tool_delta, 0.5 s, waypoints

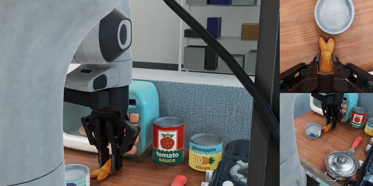R -58 307 679, 0 100 0, -80 0 59, 23. Camera 332, 0 24 97, 100 0 0

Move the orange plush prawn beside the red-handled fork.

R490476460500500473477
